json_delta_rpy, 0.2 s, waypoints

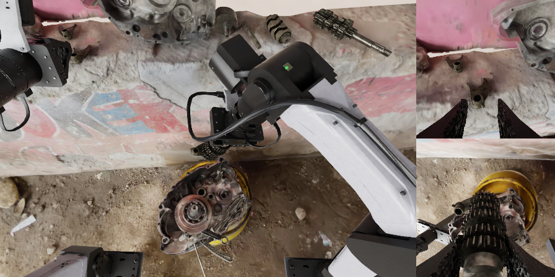R 273 -13 257, 4 33 -94, 13 -94 -32, 43. L 373 291 422, 91 -3 -42, -4 -100 -1, 33. Camera 57 3 705, 44 3 -90, 3 -100 -2

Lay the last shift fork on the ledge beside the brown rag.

{"right": {"position": {"x": 0.1, "y": 0.2, "z": -0.3}, "grip": 0.00}, "left": {"position": {"x": -20.6, "y": -16.6, "z": -6.9}, "rotation": {"roll": 2.5, "pitch": 1.0, "yaw": -9.3}, "grip": 0.36}}
